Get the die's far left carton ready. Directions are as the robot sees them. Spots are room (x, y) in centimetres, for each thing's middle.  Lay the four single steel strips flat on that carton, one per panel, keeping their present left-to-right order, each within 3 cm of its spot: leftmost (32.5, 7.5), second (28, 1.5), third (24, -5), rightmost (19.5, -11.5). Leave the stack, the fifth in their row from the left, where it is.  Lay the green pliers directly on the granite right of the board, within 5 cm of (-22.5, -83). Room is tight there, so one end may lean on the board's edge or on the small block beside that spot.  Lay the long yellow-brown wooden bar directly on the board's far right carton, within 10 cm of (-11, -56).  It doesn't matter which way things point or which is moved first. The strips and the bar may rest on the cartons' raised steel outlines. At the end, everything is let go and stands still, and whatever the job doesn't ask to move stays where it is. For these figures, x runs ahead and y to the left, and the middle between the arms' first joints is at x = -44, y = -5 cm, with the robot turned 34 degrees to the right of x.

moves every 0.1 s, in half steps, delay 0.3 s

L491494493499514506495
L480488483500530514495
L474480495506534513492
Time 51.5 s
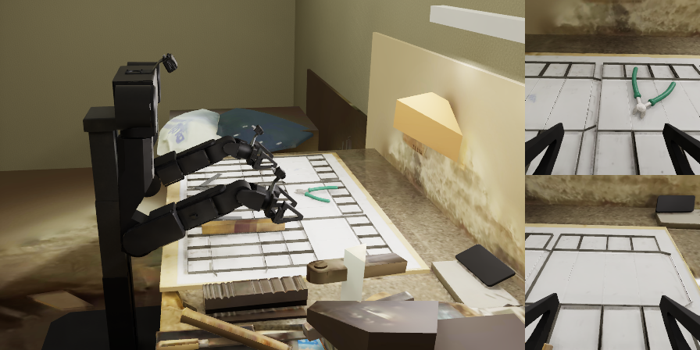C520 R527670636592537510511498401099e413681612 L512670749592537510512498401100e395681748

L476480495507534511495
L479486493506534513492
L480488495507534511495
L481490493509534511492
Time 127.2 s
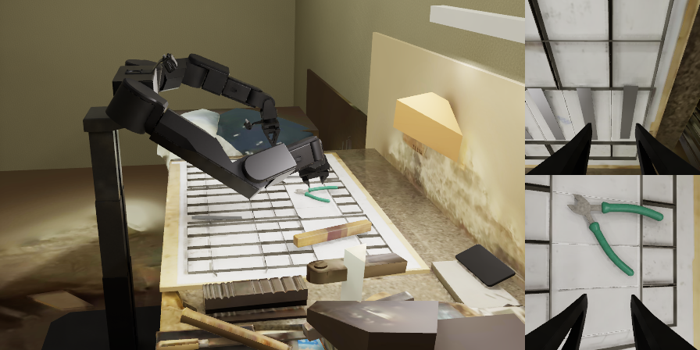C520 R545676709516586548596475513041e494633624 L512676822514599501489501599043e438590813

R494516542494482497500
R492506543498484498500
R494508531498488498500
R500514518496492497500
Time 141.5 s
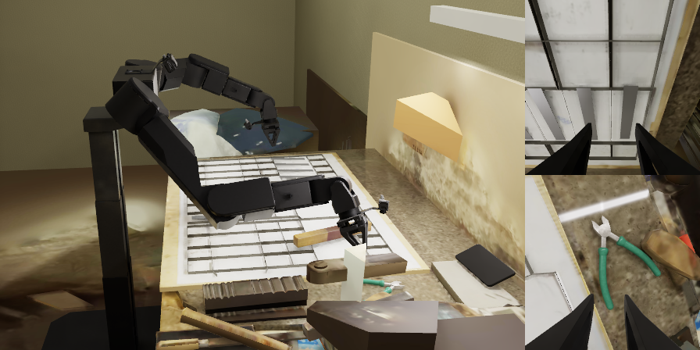C520 R565676586534587465473474407029e474641584 L512676822514599501489501599043e438590813

R493506493
R493506493
R493508493
R493508493
R495506493
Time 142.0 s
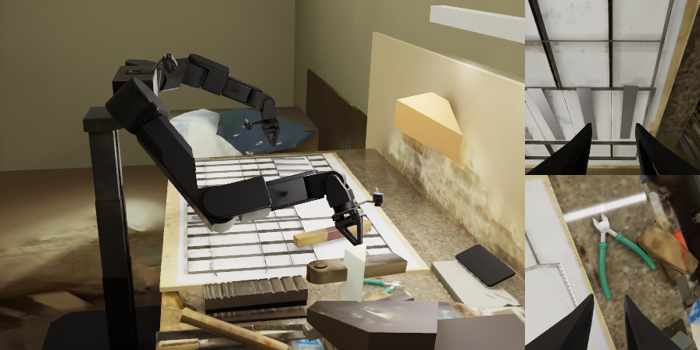C520 R563673587536587465474474407029e472641581 L512676822514599501489501599043e438590813

R499500496
hold
hold
hold
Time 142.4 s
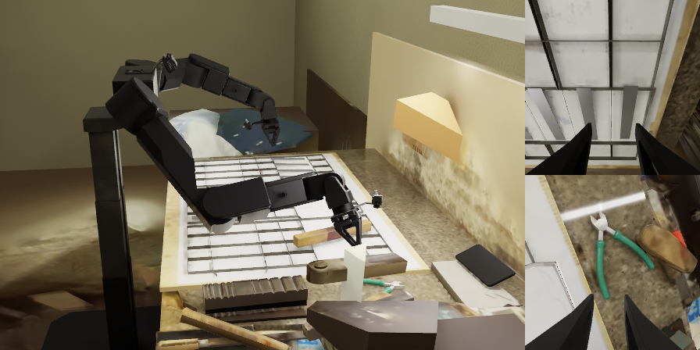C520 R562674586535587464474472407029e471641581 L512676822514599501489501599043e438590813

hold
hold
hold
hold
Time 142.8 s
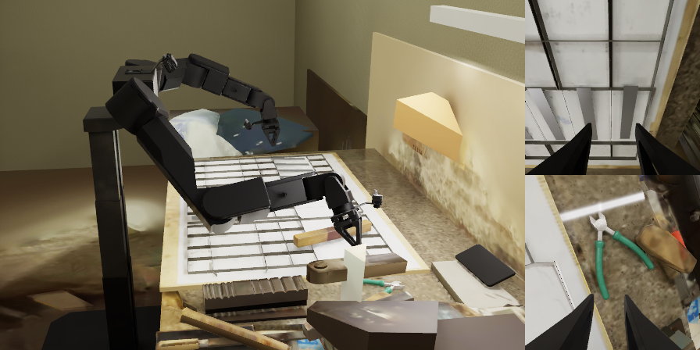C520 R562674586535586464474472408029e471641581 L512676822514599501489501599043e438590813

hold
hold
hold
hold
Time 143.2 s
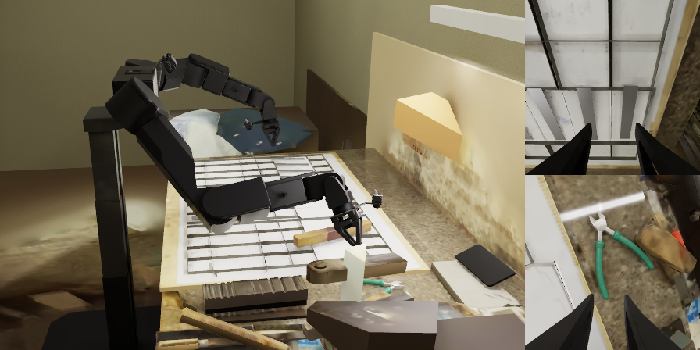C520 R562674586535586464474472408029e471641581 L512676822514599501489501599043e438590813

hold
hold
hold
hold
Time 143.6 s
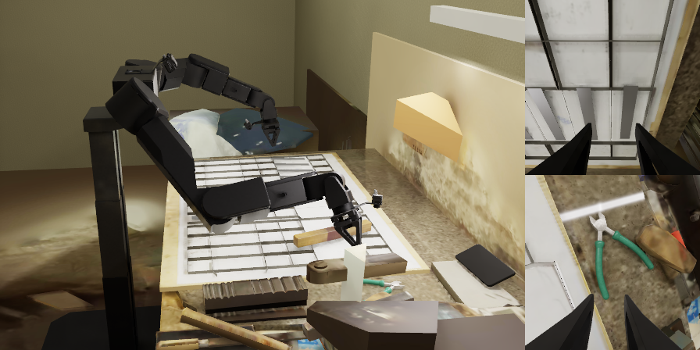C520 R562674586535586464474472408029e471641581 L512676822514599501489501599043e438590813

done
